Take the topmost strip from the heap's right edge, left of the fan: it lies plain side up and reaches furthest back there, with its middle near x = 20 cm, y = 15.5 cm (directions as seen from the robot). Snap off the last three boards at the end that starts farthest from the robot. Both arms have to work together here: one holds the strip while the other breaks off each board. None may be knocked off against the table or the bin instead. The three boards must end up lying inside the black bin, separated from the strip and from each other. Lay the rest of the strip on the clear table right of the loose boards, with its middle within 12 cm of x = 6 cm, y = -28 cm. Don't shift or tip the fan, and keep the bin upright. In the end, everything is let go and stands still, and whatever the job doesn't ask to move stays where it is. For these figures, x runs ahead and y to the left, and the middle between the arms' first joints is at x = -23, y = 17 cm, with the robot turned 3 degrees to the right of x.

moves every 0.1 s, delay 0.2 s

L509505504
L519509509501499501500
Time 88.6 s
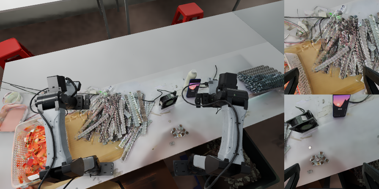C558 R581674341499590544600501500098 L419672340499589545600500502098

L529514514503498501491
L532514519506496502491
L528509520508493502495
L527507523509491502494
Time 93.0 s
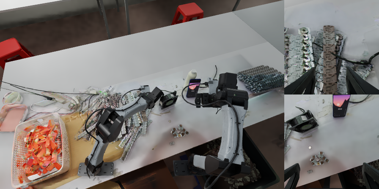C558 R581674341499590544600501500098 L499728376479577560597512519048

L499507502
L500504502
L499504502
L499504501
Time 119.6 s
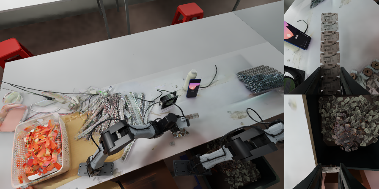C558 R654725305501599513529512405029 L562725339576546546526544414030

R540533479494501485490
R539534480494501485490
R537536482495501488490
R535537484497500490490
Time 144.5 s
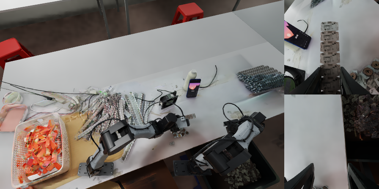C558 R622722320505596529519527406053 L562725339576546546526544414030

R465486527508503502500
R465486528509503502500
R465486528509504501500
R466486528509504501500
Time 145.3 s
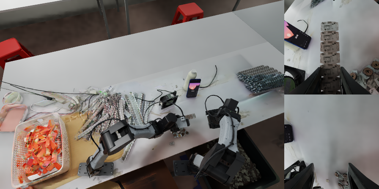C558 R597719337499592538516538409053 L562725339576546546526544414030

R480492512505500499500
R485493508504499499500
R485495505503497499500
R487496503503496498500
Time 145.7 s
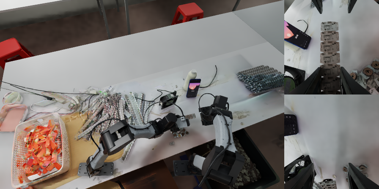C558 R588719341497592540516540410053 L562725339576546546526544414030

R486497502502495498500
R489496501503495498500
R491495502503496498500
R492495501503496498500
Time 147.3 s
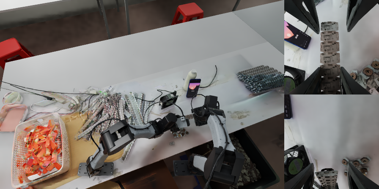C558 R579721341492593537523538410053 L562725339576546546526544414030

R500498501
hold
hold
hold
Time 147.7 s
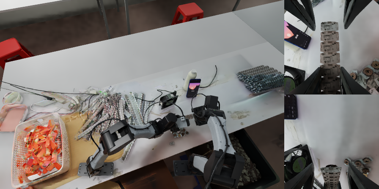C558 R579720342493591540524541412053 L562725339576546546526544414030

hold
R500500500500499500460
R500500500500500500460
R500500500500500500465
R500500500500500500472
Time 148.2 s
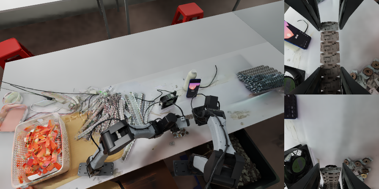C558 R579720342493591540525540412032 L562725339576546546526544414030

R500500500500500500472
R500500500500500500472
R495500498498496505490
R489500495497492509490
R490499495496490513490
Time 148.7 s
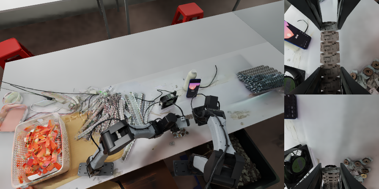C558 R579720342493591540525540412029 L562725339576546546526544414030

R490497495495490516490
R490496495494489517490
R490495495494489518490
R490495495494489518490
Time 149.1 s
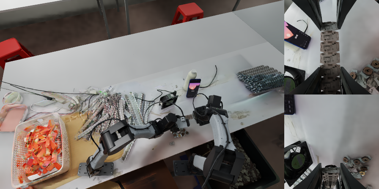C558 R579720342483591537526541412029 L562725339576547546525544414030

R490495495494490519490
R490495495494490519490
R489495494494491520490
R492495497495493517490
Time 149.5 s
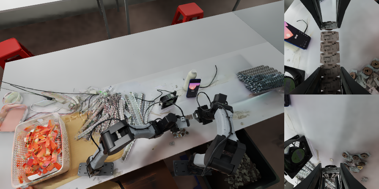C558 R580720342469590531528540413029 L562725339576547546525544414030

R495496499496496514490
R498495499496498510490
R500495500497499507490
R504493500498499505490
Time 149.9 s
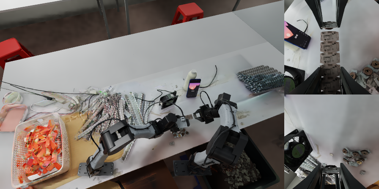C558 R581721342457586526528540413029 L562725339575547546526544414030

R504492499498500505490
R505492499498500505490
R505492499498500505490
R505492499498500505490
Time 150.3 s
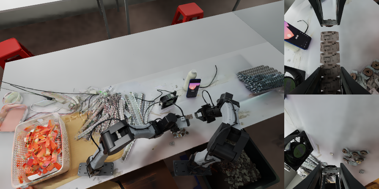C558 R583720343455586526528540413029 L562725339576546546526544414030

R504492499498500504490
R502493498498500504490
R499494498498500504490
R498496498498500504490
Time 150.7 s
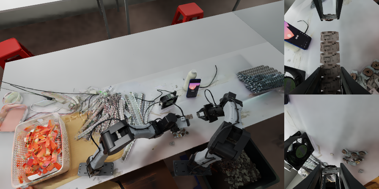C558 R586719343455585526528541413029 L562725339576546546526544414030

R498496498497500504490
R498496499498500504490
R498496499498500504490
R498497498498501504490
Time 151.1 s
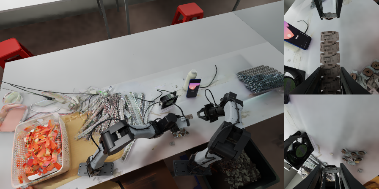C558 R586718343455585525528541413029 L562725339576546546526544414030

R498498498499501503490
R498499499
hold
hold
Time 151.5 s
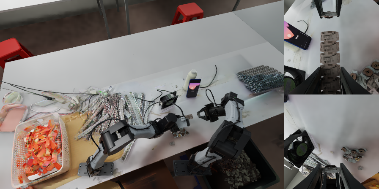C558 R586718343452584524527540412029 L562725339576546546526544414030

hold
hold
R509501494499501497490
R519502487498502495490
R530504478497503492490
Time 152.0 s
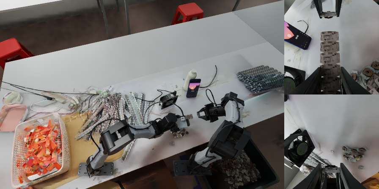C558 R586717343452584524526540412029 L562725339576546546526544414030

R536505472496503489490
R533505472495502488490
R532504470495501487490
R533504468495500486490
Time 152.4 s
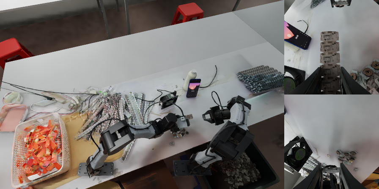C558 R595719338457587525522537410029 L562725339576546546526544414030

R534504467495501487490
R535505466494501487490
R534505466493501487490
R533505467493501487490
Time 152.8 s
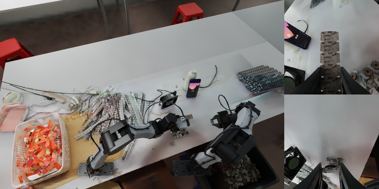C558 R606720330468592524522532408029 L562725339576546546526544414030

R534505467494501486490
R536504467494501486490
R537504469494501486490
R538505470494501485490
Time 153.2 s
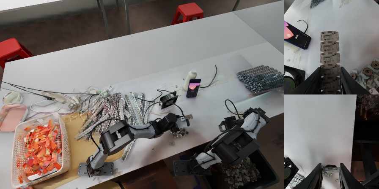C558 R617721320477595520520525405029 L562725339576546546526544414030

R540505471494501484490
R541506472495501484490
R541509472494501484490
R541512472494502485490
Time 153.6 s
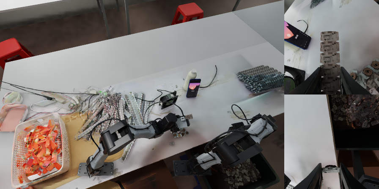C558 R627722311488598516518518403029 L562725339576546546526544414030

R540514472493502485490
R540519472493502486490
R539522472492503485490
R539523473492503485490
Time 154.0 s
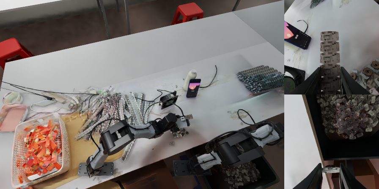C558 R638724303501599513516513402029 L562725339576546546526544414030

R539524473492503485490
R541526474493503485490
R540526475493503485490
R539529476494502488490
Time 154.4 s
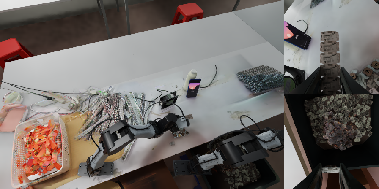C558 R648731295511599508513506401029 L562725339576546546526544414030

R538530477496501490490
R536530478497500493490
R533532479497499494490
R533532482498498494490
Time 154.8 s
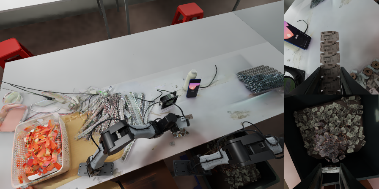C558 R657741288518598504510502401029 L562725339576546546526544414030

R534530485498498493490
R535530486498499492490
R534531487499499492490
R532532487499499492490
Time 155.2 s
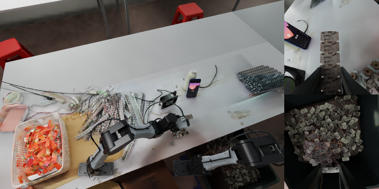C558 R663753282516599502510501400029 L562725339576546546526544414030

R530534488499499493490
R529535489499499493490
R528535491499499493490
R527536490499499493490
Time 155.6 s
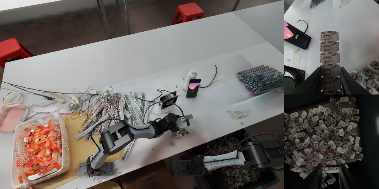C558 R668765278517599502510501400029 L562725339576546546526544414030

R526537490499499493490
R526536490499499494490
R525537490499499494490
R525537489499499494490
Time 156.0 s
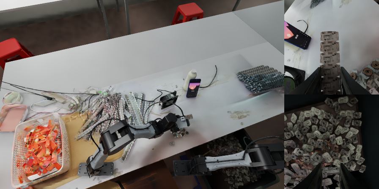C558 R673778275517598502510501401029 L562725339576546546526544414030

R523537490499500494490
R520536490499500495490
R518532491499500495490
R517526492499499495490
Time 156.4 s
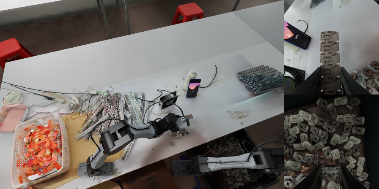C558 R678791272519598503510501401029 L562725339576546546526544414030

R515521493499499495490
R513516494499500496490
R512514495499500496490
R510513496499500497490
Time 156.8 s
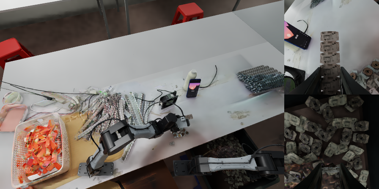C558 R681800270520598503511501401029 L562725339576546546526544414030

R508512496499500497490
R506512496
R506511496
R506512495
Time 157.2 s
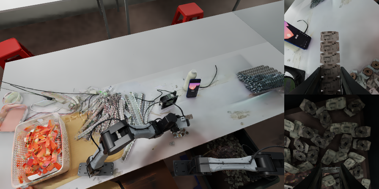C558 R683803269520598503511501401029 L562725339576546546526544414030

R506510496
R505507496498500497526
R504504497498500498526
R504503498499500497523
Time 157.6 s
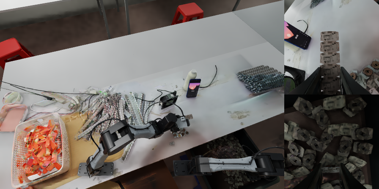C558 R683806269520598503511501401030 L562725339576546546526544414030

R504503498
R503504498
R501504498
R499503498
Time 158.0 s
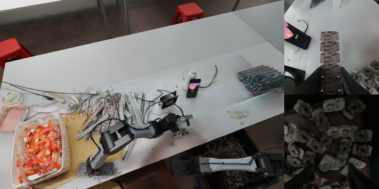C558 R684806269522598503511501401053 L562725339576546546526544414030

R499502498
R498501498
R497501498
R497501499
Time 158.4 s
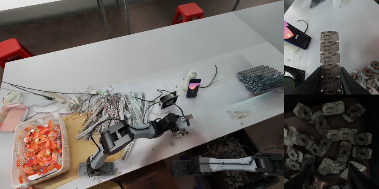C558 R685806269524597503511500401053 L562725339576546546526544414030

R497501500
R498501500
R498501500
hold
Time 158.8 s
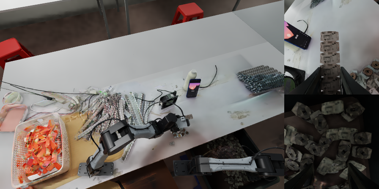C558 R685807268523597503511500401053 L562725339576546546526544414030

hold
R495490503
R492479505500500501500
R488459509501499501500
R496435511502499498500
R503418514502499495500
R503415518502499495500
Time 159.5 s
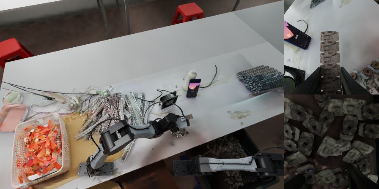C558 R675805269516599503511501401053 L562725339576546546526544414030

R494421520503499498500
R484427521504499501500
R478431520504499503500
R476430521504499503500
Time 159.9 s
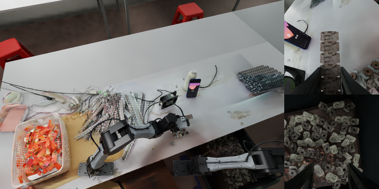C558 R676781272521598503513501401053 L562725339576546546526544414030

R474430523505499503500
R471432525505499503500
R465435527505500504500
R461439529505500504500
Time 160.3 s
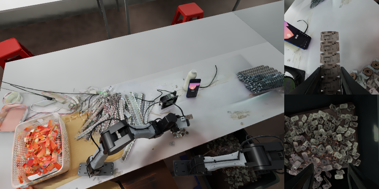C558 R670761277520598506515503401053 L562725339576546546526544414030

R455443532505500505500
R453446533505500505500
R449451535507501506500
R447455536509502506500
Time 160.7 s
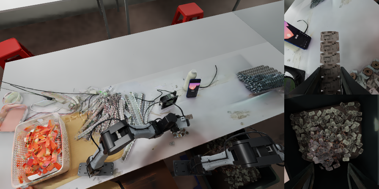C558 R660743285519598509517506402053 L562725339576546546526544414030

R448463534509502507500
R452470532509502506500
R457475529508503506500
R457479528508503506500
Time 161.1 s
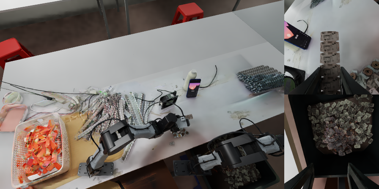C558 R647731295516598515518512402054 L562725339576546546526544414030

R458479529508503505500
R459480529509503504500
R459482529509503504500
R459484529508503504500
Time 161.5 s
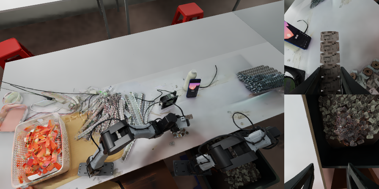C558 R635726304511597520518518403054 L562725339576546546526544414030

R460486529508503504500
R460487529508503504500
R460488528508504504500
R461488528508504503500
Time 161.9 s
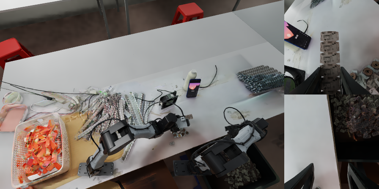C558 R624724313508596526518524405054 L562725339576546546526544414030

R462487529508504503500
R464487530509505503500
R466487530509505502500
R467487530509505502500
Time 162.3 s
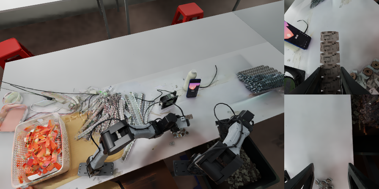C558 R611722322504595530518529406054 L562725339576546546526544414030

R467486531509505502500
R469486530509506502500
R468487530510506502500
R468487529510506501500
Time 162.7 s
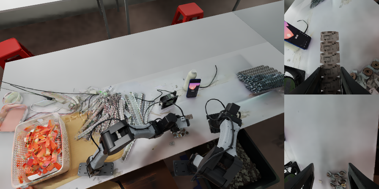C558 R598721331500594535518535408054 L562725339576546546526544414030

R473488525509506501500
R476489520508504500500
R478492515506502500500
R484493510505501500500
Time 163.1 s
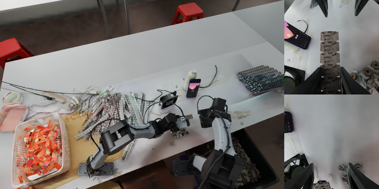C558 R587720339498592539517539410054 L562725339576546546526544414030

R486494506504499500500
R488496504503498499500
R485497503502496499500
R488496503502497499500
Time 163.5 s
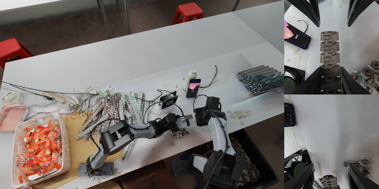C558 R581721341496592540518540410054 L562725339576546546526544414030

R491496503502498499500
R492497502502498499500
R491498501502498499500
R491499501502497500500
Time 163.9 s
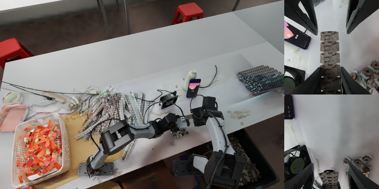C558 R577721341494592539522540411054 L562725339576546546526544414030

R491498502502497500500
R493496503503498500500
R494495503503499500500
R496495503
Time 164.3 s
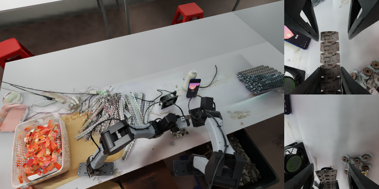C558 R575722340493592538524538411054 L562725339576546546526544414030

R497495503
R497495503
R497494503
R498494503
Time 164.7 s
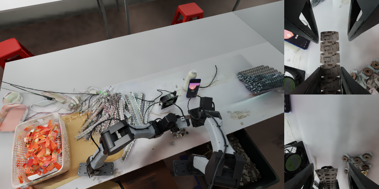C558 R575723340492592538525538411054 L562725339576546546526544414030

R499494503
R500495502
R501497502
R501498501
